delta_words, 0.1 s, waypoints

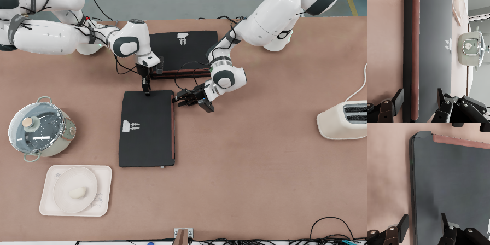R -204 1018 540, 1 88 -47, 3 -47 -88, 55. L -54 1003 468, -87 46 -16, -46 -89 -2, 57. Camera 1052, -2 94 34, 100 2 0

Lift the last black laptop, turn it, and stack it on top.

R right 2 up 2 cw 1 open 1 L left 3 up 1 tipleft 1 close 1
